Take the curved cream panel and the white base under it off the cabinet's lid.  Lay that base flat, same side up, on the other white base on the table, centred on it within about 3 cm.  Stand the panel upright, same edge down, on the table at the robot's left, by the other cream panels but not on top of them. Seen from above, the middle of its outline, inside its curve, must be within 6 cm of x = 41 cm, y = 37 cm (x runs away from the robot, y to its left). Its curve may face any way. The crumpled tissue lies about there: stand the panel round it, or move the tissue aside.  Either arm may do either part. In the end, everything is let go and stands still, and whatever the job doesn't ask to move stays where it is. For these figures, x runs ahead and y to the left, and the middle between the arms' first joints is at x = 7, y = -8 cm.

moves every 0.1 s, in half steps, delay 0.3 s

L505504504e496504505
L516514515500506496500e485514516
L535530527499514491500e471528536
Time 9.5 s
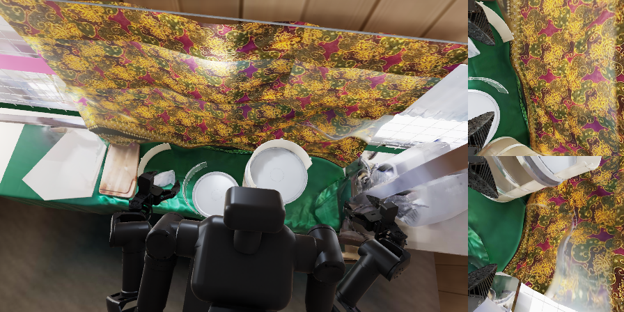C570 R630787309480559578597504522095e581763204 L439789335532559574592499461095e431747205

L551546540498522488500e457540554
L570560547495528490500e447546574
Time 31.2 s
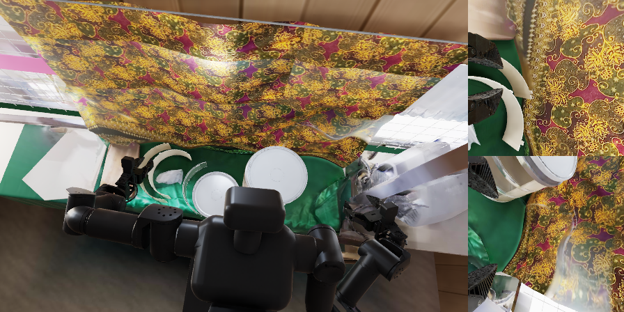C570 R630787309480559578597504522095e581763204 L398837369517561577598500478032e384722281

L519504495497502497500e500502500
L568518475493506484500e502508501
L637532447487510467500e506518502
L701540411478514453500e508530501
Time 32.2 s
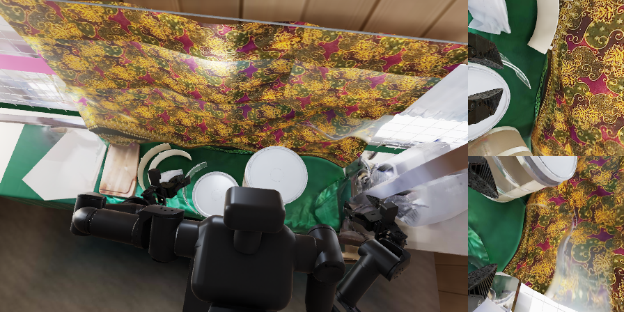C570 R630787309480559578597504522095e581763204 L456841343558556559580447472032e386730280

L660340404472494424500e512538453
L620340431477492433500e510530452
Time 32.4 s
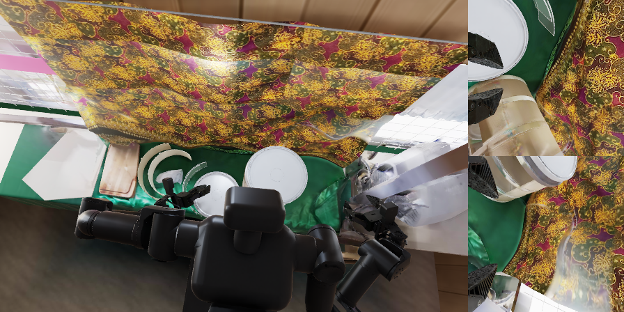C570 R630787309480559578597504522095e581763204 L483831328574542552560423477032e388735277

L580360456481490445500e508522458
L548390476486490460500e505514465
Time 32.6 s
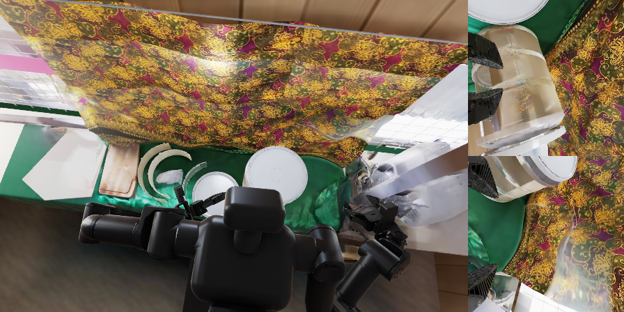C570 R630787309480559578597504522095e581763204 L502816317583525549536408486032e389740273

L524432488490494477500e502506477
L508472497495498490500e499500491
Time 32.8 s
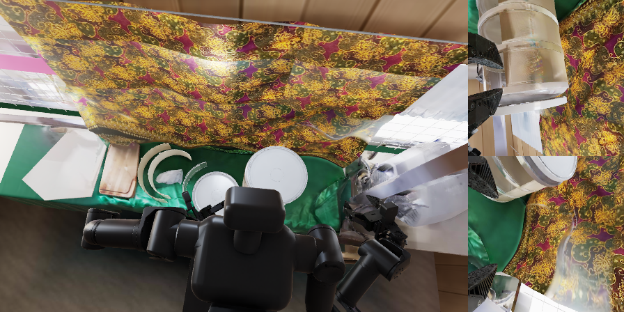C570 R630787309480559578597504522095e581763204 L513800311586510551515401494032e390743269

L501492498
L501496498
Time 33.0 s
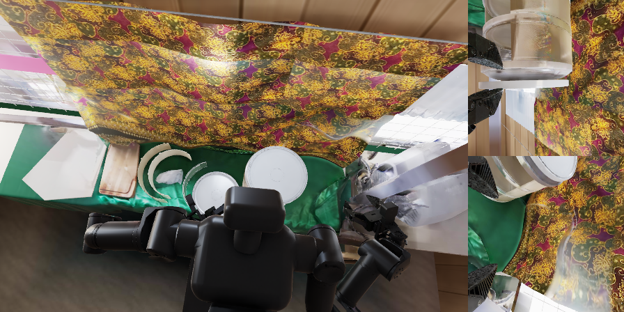C570 R630787309480559578597504522095e581763204 L517791309585502553503400499032e391744266

hold
hold
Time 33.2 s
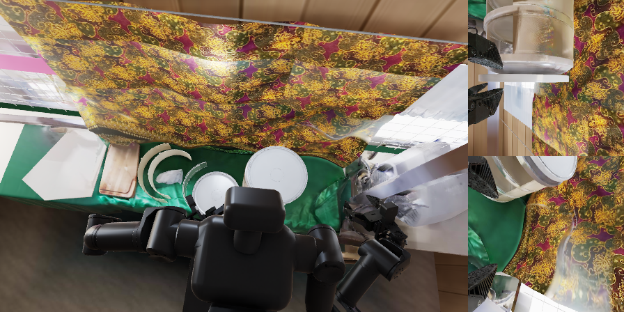C570 R630787309480559578597504522095e581763204 L517789309585500553500400500032e391744265

L526498517
L551496533
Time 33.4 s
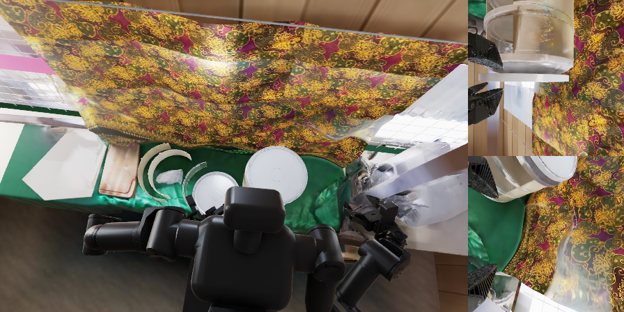C570 R630787309480559578597504522095e581763204 L517789309585500553500400500032e391744265

L543492532
L533496526
L534502524
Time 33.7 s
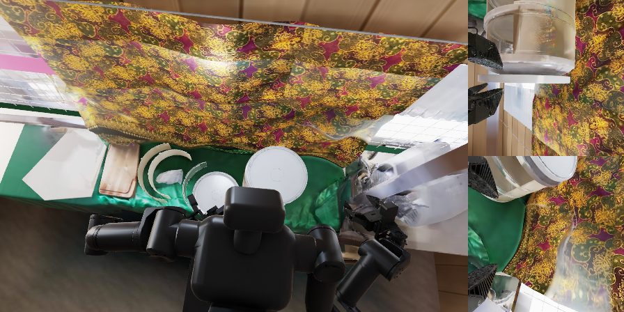C570 R630787309480559578597504522095e581763204 L521789311585501553500400501032e392746265

L533494526
L528490522
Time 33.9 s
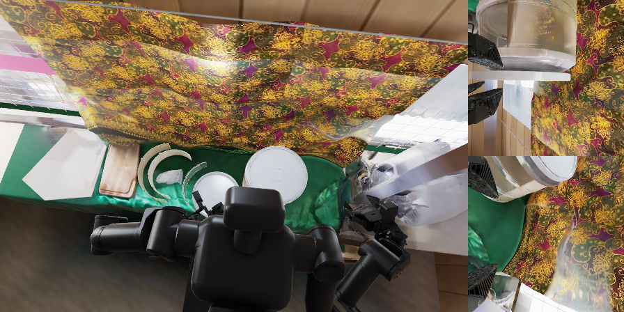C570 R630787309480559578597504522095e581763204 L525788313585500553499400500032e395750265

L516494513
L506498507502500501468
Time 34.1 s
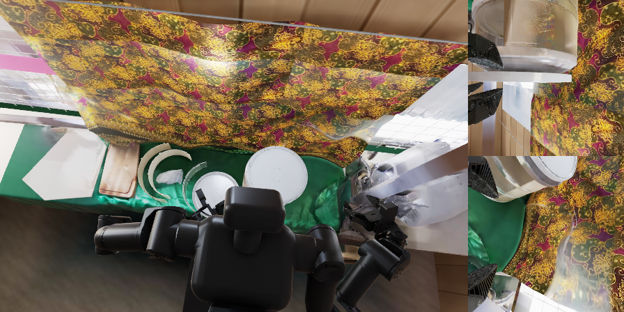C570 R630787309480559578597504522095e581763204 L528788316585500553500400501032e397753266

L499502502502500501468
L499500502502500501477
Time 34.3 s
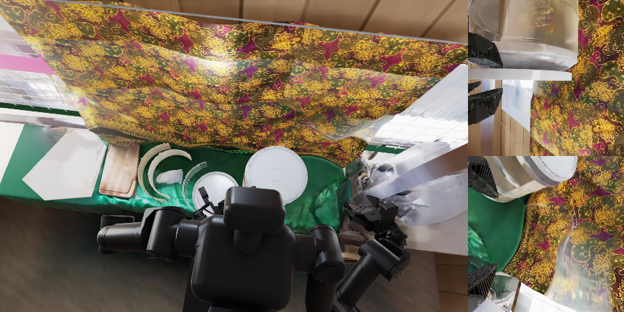C570 R630787309480559578597504522095e581763204 L531787317585500553499400500032e398755266

L499498502500500500484
L499498502500500500484
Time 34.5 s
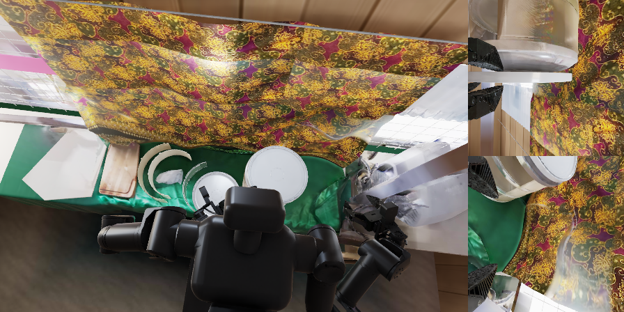C570 R630787309480559578597504522095e581763204 L531787318585500553500400500021e399755267

L502496501500500500484
L502470501
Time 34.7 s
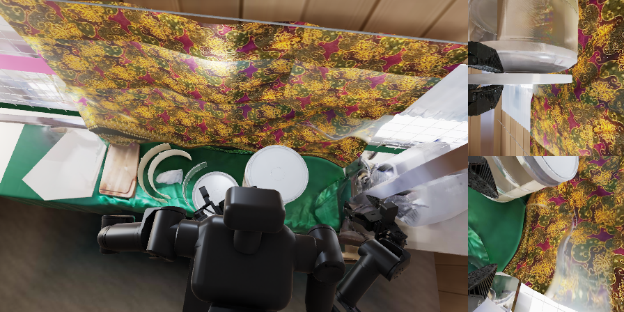C570 R630787309480559578597504522095e581763204 L531788318585500553500400500017e399755267

L500444500
L500452500
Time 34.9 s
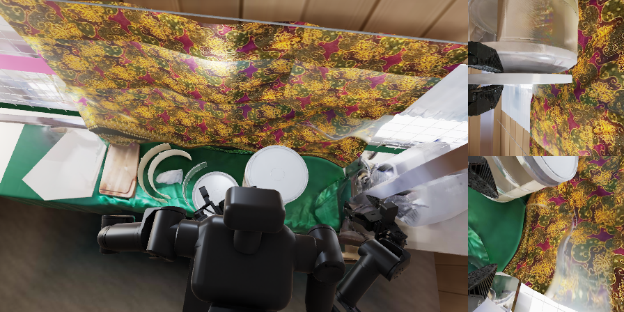C570 R630787309480559578597504522095e581763204 L531788318585501553500400501017e399755267

L499480502
L499494502
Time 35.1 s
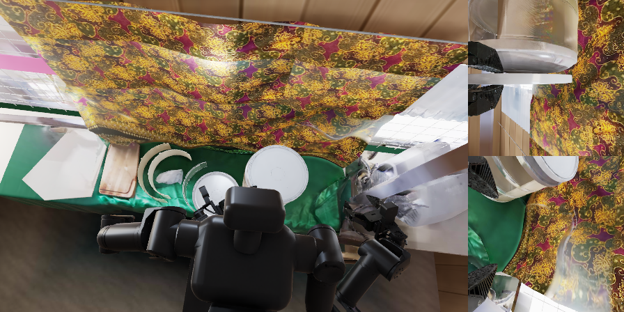C570 R630787309480559578597504522095e581763204 L531785318584501553501400501017e398754267

L500494500
L500494500
